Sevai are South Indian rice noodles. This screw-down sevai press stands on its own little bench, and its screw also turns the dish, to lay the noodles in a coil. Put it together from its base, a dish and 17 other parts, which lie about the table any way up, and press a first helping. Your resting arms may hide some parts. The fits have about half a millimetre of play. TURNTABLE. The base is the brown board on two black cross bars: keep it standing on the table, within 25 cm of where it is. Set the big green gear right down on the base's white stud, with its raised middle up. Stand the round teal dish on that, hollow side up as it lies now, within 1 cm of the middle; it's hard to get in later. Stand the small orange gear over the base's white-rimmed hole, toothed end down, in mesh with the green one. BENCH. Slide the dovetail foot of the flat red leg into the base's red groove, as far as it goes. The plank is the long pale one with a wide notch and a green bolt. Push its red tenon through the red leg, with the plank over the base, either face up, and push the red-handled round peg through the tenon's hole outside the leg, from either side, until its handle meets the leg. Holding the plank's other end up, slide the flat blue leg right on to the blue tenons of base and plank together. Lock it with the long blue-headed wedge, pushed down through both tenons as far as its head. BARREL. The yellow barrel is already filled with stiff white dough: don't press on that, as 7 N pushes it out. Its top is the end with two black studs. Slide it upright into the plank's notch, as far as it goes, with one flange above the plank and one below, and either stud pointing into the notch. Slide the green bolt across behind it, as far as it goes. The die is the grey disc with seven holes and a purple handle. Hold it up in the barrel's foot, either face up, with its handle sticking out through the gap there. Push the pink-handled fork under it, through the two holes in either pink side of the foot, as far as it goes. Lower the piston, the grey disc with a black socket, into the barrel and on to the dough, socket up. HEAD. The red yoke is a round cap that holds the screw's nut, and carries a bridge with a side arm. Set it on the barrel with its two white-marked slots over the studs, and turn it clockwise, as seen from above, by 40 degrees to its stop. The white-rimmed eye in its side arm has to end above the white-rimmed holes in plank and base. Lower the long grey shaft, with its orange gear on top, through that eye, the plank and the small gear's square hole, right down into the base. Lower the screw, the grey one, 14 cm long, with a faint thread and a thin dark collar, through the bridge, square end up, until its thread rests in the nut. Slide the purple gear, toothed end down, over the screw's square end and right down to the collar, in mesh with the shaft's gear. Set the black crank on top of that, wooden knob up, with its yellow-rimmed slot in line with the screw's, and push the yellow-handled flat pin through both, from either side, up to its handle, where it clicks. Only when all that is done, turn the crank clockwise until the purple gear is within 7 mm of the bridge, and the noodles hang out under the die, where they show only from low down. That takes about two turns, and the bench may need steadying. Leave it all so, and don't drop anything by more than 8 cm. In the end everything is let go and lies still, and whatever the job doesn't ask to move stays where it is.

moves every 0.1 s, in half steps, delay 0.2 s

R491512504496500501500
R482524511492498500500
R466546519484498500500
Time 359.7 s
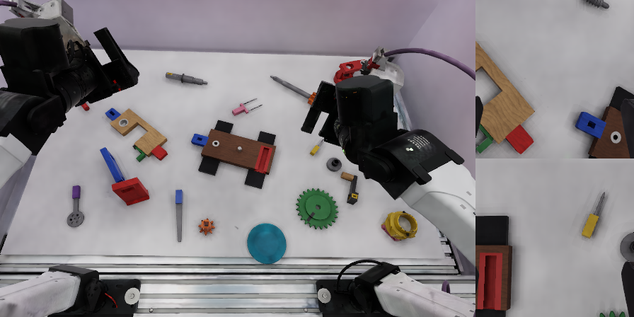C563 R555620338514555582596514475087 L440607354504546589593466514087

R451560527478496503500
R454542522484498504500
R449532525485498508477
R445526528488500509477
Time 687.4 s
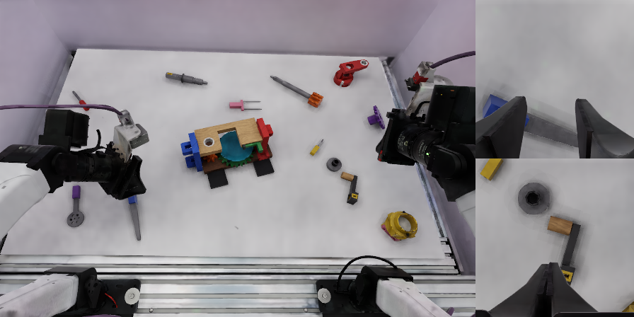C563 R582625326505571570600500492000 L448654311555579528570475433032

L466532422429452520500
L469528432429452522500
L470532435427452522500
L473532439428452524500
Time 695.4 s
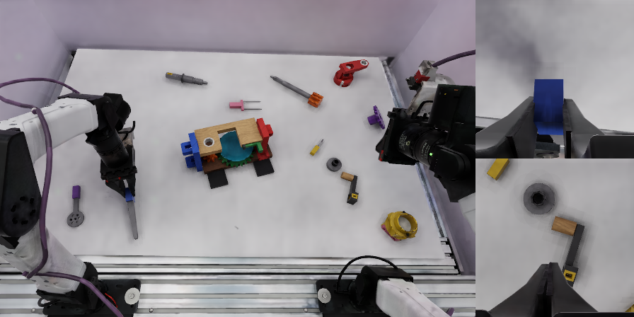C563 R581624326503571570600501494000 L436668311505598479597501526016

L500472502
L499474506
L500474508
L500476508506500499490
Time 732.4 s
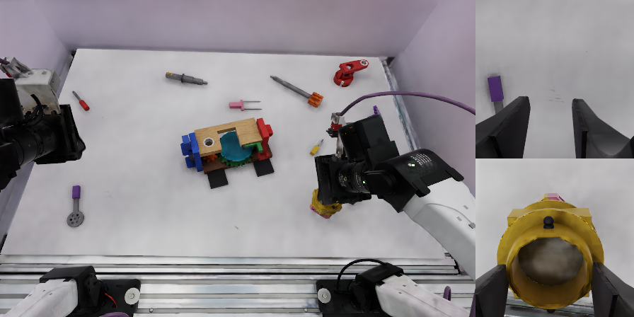C563 R557647306492593537599502515050 L419624322494572569600500509028

R420492544512502497490
R418492545512502497490
R418494545512500499490
R414496544514500499490
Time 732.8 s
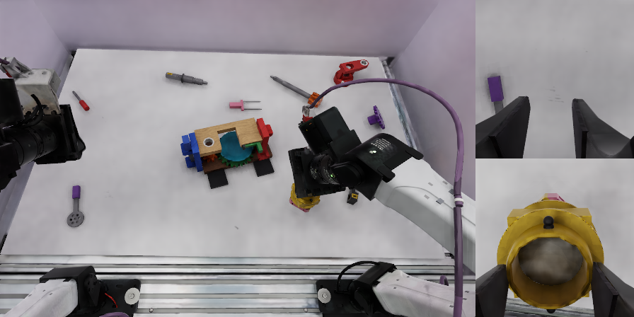C563 R544646309492593537598501519050 L419624322494572569600500509028

R414496542514500499490
R414494542515498501490
R412494544515498501490
R414494544517498502490
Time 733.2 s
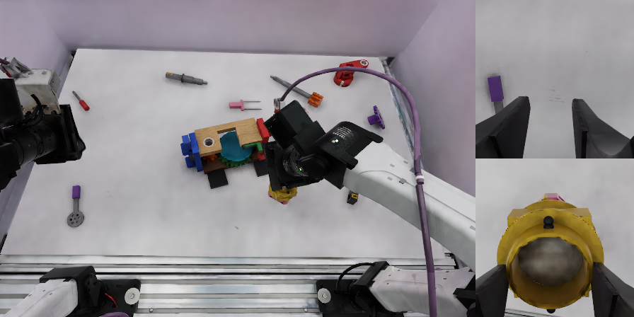C563 R530645313491592539597500523050 L419624322494572569600500509028

R414496542517498502490
R419500541517496502490
R430502540515498502490
R440504540515498502490
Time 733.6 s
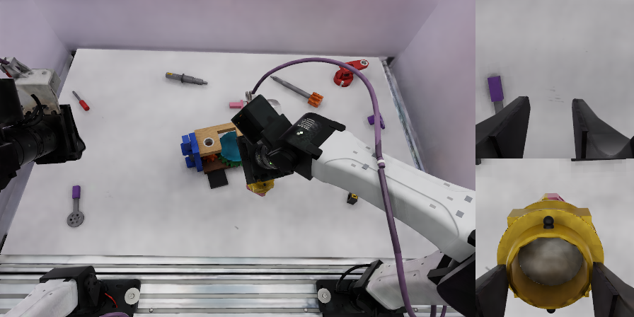C563 R517644317488590541596501527050 L419624322494572569600500509028

R449504537513500501490
R460502530513500501490
R471504532511502501490
R481506533510502500490
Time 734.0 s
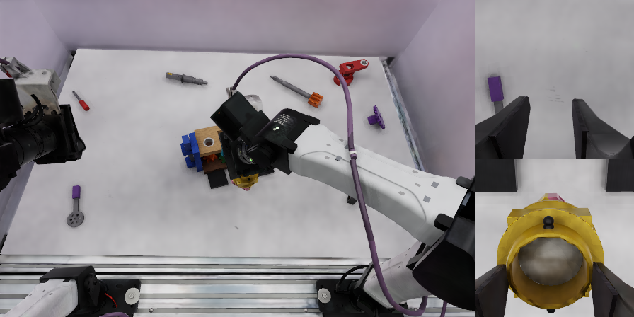C563 R509645321485589543596501530050 L419624322494572569600500509028

R486508534510504500490
R486510536510504500490
R489510538508502500490
R491508537508502500490
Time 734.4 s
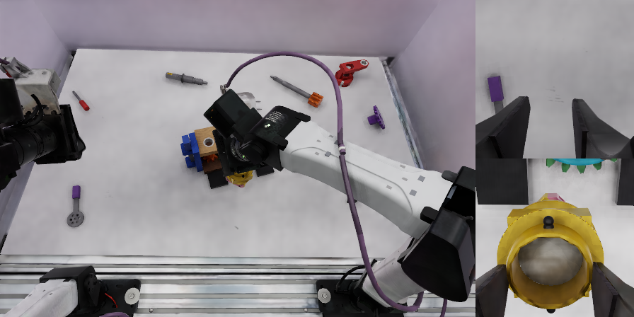C563 R506645323484588544595502530050 L419624322494572569600500509028

R493506537508502500490
R493506531508502500490
R494504524508500498490
R495504522508500498490
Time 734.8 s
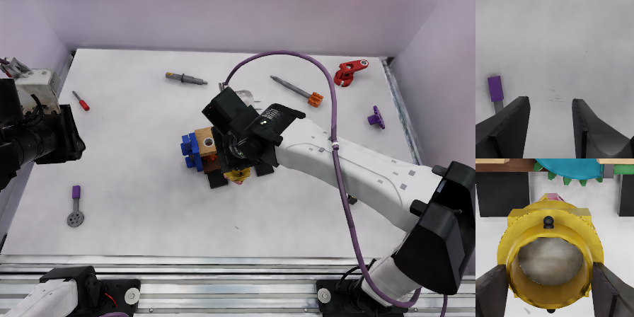C563 R505646325485588544596502529050 L419624322494572569600500509028

R495502520508500498490
R497504519508500498490
R497504519508500498490
R498504517508500498490
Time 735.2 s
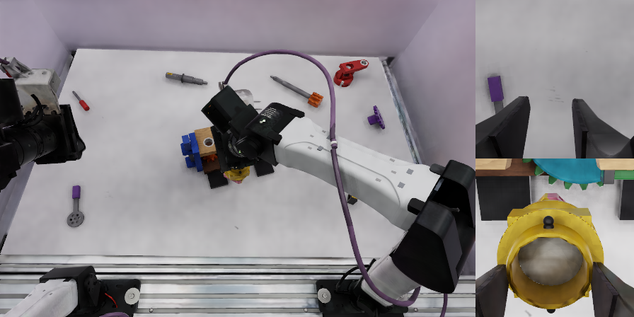C563 R504646326484588545596502529050 L419624322494572569600500509028

R499502515506500499490
R502500510
R503500505
hold
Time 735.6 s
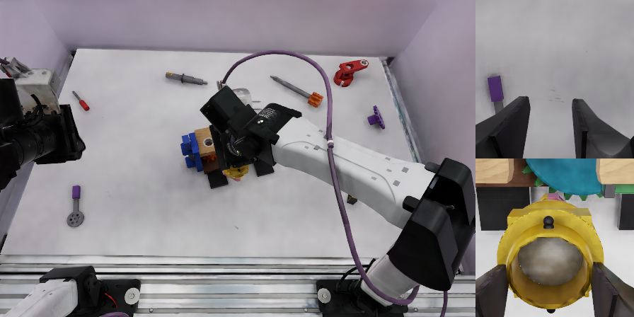C563 R504647328485587547596501529050 L419624322494572569600500509028

hold
R501502498
R501502496
R501502496
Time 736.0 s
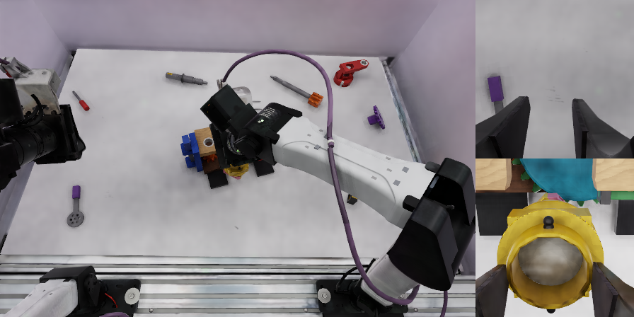C563 R504647328485587548596501529050 L419624322494572569600500509028

R501502496
R501502496
R501502498
hold
R500502502
R499502506
R498502509500502498490
R497500513
R494496516
R496492516
R498494517
R500496516
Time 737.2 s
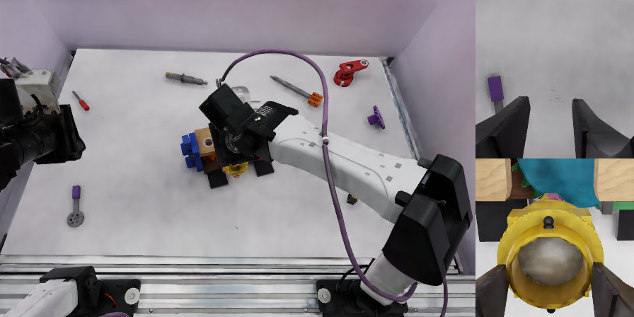C563 R503648330485587548596501528050 L419624322494572569600500509028

R498496517
R498496517
R496496517
R496494517
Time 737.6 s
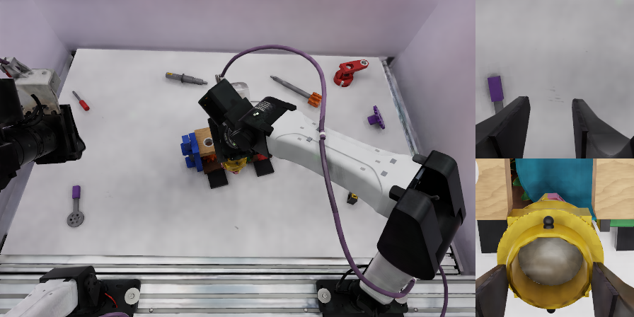C563 R502647333486586548596501528050 L419624322494572569600500509028

R495496514
R497496511
R497498505
R497498505
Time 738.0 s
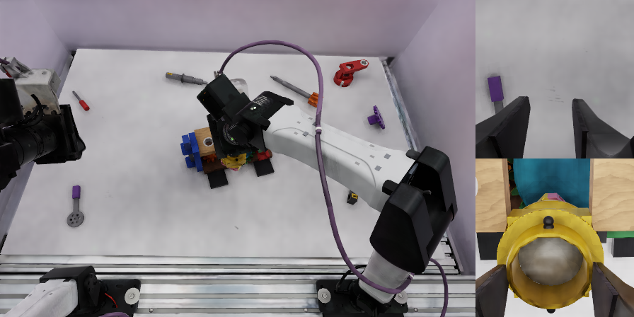C563 R502647335487587548596500528050 L419624322494572569600500509028

R497498505
R497498505
R497498505
R497498505
R497498505
R497498505
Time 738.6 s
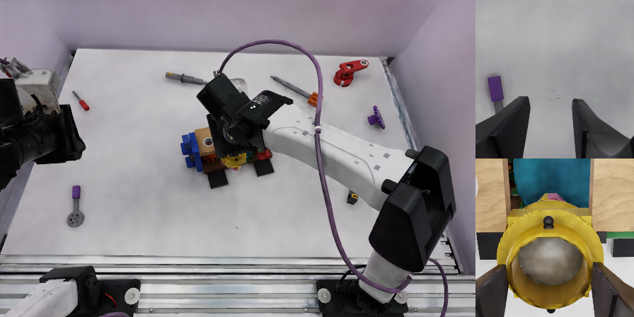C563 R502647335487587547596499528050 L419624322494572569600500509028

R499498502
R499498502
hold
R499498502
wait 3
R497500511
R494500518500498500490
R491500529
R490502535
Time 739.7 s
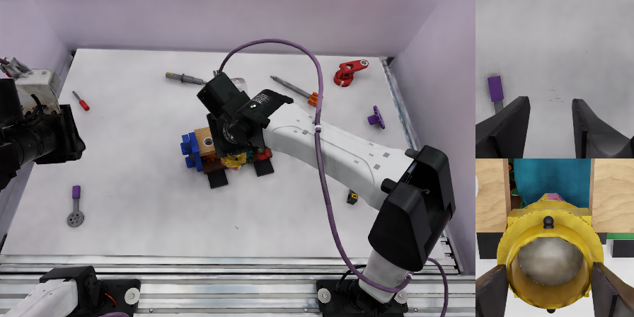C563 R502647335486587547596500528050 L419624322494572569600500509028

R490502527
R493502520495496495490
R495504512495496495490
R498504507495496495490
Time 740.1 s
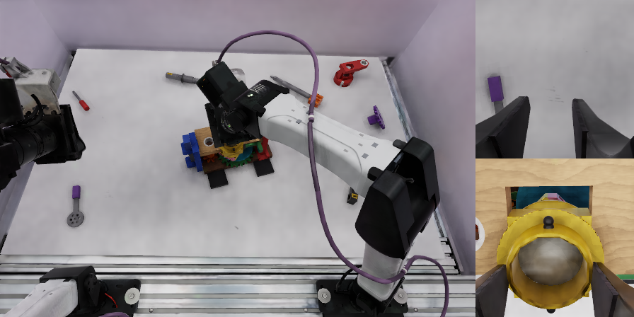C563 R500647342486586549596500527050 L419624322494572569600500509028

R499502502495498497490
R498502500495498497490
R497502503
R495502505
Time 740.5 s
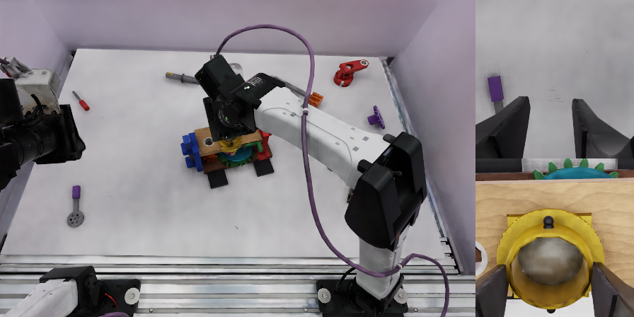C563 R499647346486586549596500527050 L419624322494572569600500509028

R495502505
R497502503
R497502503
R497502503
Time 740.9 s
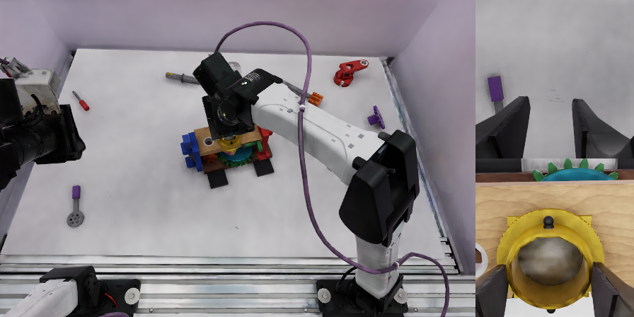C563 R499647346487587547596500528050 L419624322494572569600500509028

R497502503
R497502503
R497502503
R497502503
R497502503
R497500503
R497502503
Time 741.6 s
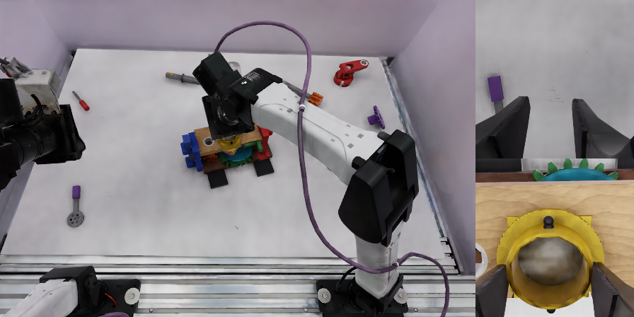C563 R499647346487587547596499528050 L419624322494572569600500509028

R497502503
R497502503
R497502503
R499500502500500502514
R500500500500500500513
R500500500500500500512
R505500488
R512484466493500496500
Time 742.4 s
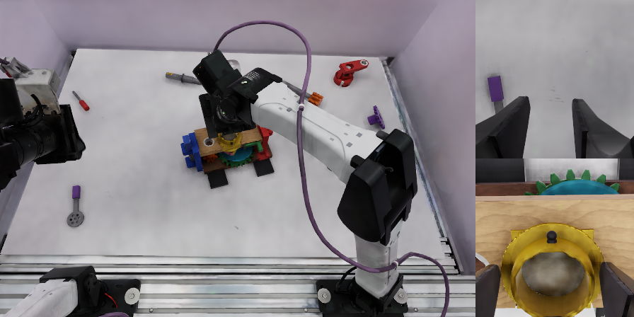C563 R498647349485586549596501528061 L419624322494572569600500509028

R515470453491500496500
R526452440490500494500
R536434429490502494500
R561432421493500496500
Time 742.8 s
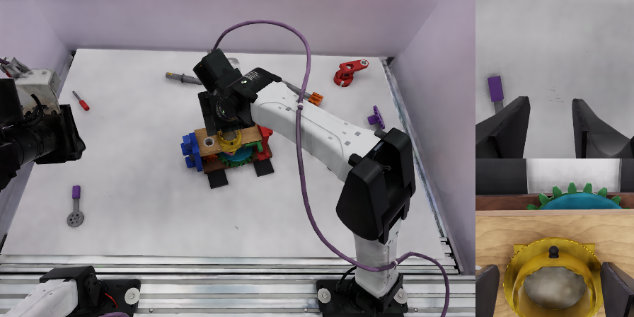C563 R497647350485585550596501528062 L419624322494572569600500509028

R582436416
R598454414493500498500
R600478422493500498463
R591496436493500498463
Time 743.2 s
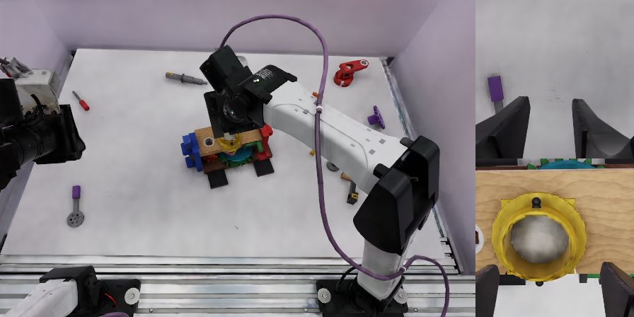C563 R503640343485585550596501528062 L419624322494572569600500509028

R579506443493498498473
R563504445493496498500
R548500451494496499500
R532506461494496499500
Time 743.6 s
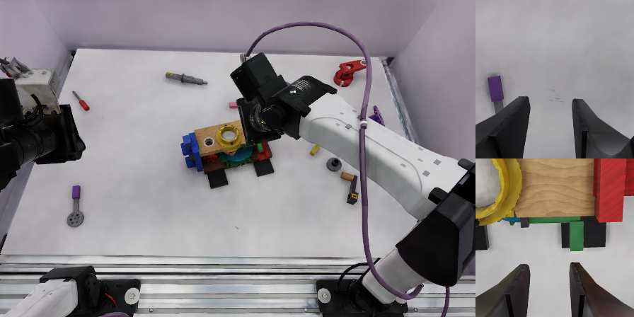C563 R516639338486586550596500527025 L419624322494572569600500509028

R521514470493496498500
R517520475491498498500
R515524476491498496500
R517528475489500497500
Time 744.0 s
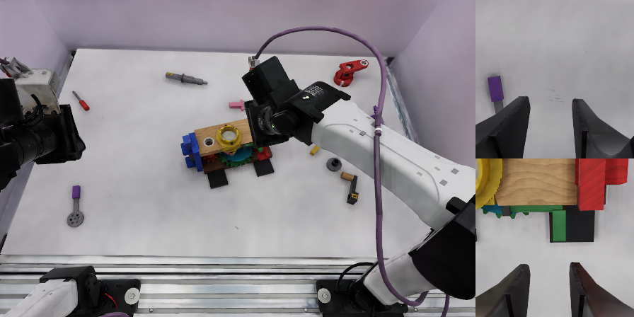C563 R519639337484585551596501529025 L419624322494572569600500509028

R516532473489500497500
R516536473488498495500
R516534471486498495500
R513528470486498495500
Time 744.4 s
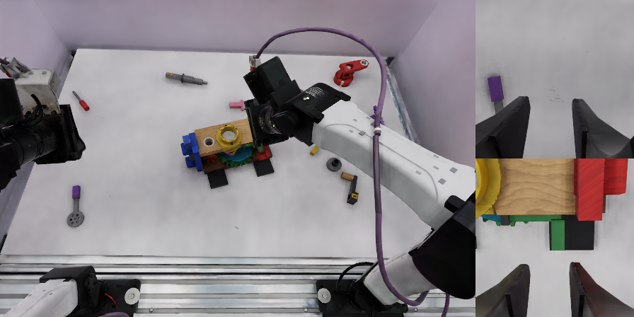C563 R519640338483584552596501529025 L419624322494572569600500509028

R515526468486500495500
R514528466486500493500
R516528465486500493500
R516528465486500493500
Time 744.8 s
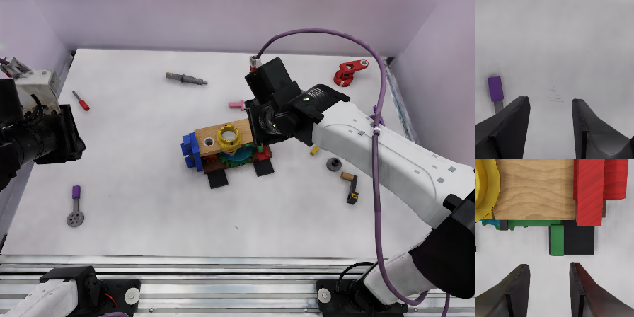C563 R519640339482583552596502529025 L419624322494572569600500509028

R515524468486500493500
R512514472490500494500
R508506482493500496500
R507502486
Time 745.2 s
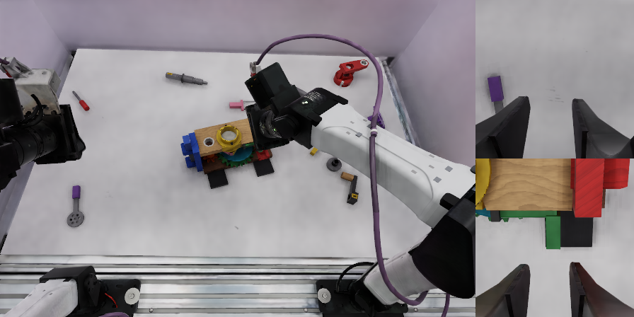C563 R520643337484586549596501529025 L419624322494572569600500509028

R504498491
R499496496
R498494499
R496494501
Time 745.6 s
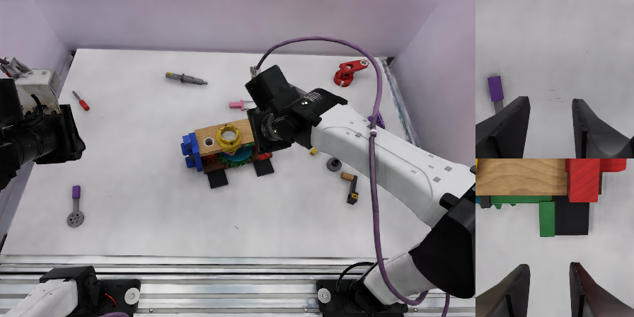C563 R521644335486587547596500529025 L419624322494572569600500509028

R496494501
R496494501
R496494501
R497494503
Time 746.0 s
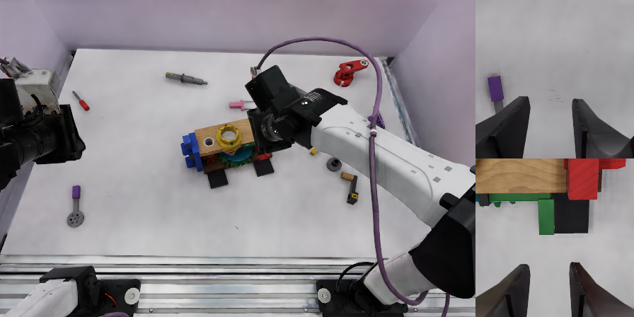C563 R521644335486588546596500529025 L419624322494572569600500509028

R499494502
R499494502
R499494502
R496508509
R494520516
R491534523
R489548530
R491556529
R493560531
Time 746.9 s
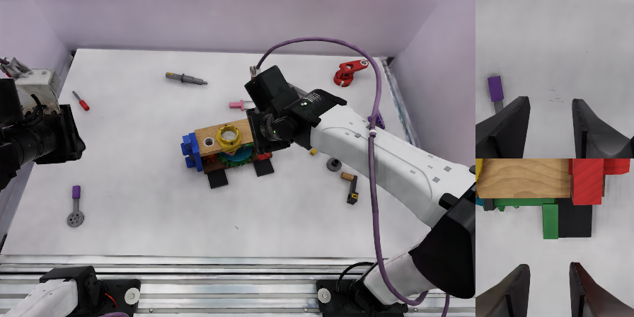C563 R520645336485587548596501529025 L419624322494572569600500509028

R486550520
R480536511500502498500
R475526506
R470522503
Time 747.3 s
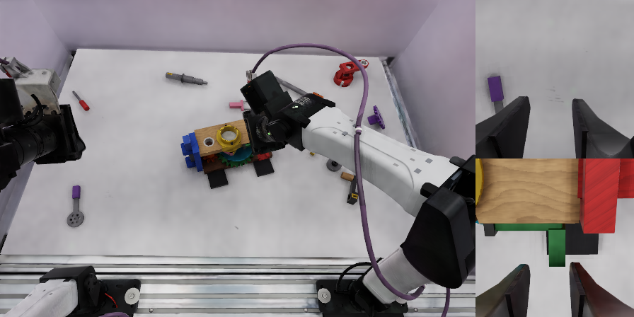C563 R519649338485587547596501529025 L419624322494572569600500509028

R468520504
R466518504
R466514504
R468512506500500500500
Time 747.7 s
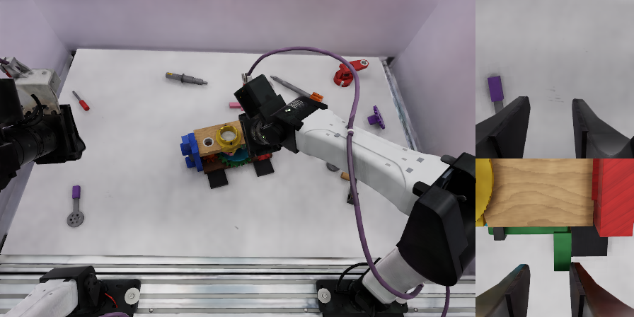C563 R516651337486587547596500528025 L419624322494572569600500509028

R471512507
R471512507
R473512507500500500500
R478512510
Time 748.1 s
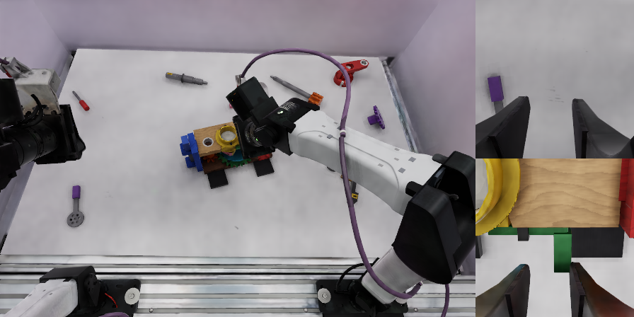C563 R513651336486587547596500529025 L419624322494572569600500509028

R482512511
R484510512
R484510512
R484510512
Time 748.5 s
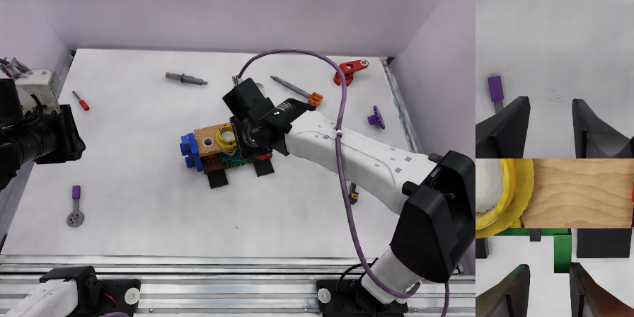C563 R512651335485587547596500529025 L419624322494572569600500509028

R484510512
R488510509
R491506506
R495500505
R497498505
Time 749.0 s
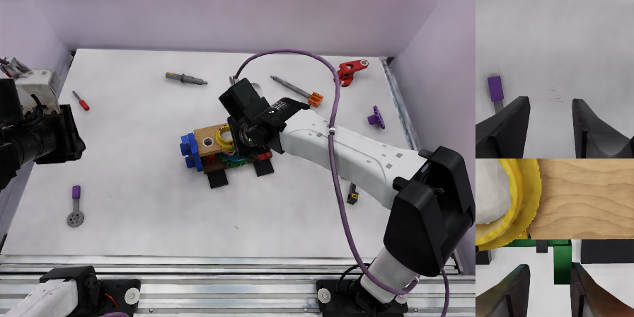C563 R511653336486587547596500529025 L419624322494572569600500509028

R497498505
R497498505
R497498505
R497498505
R497498503
R497498503
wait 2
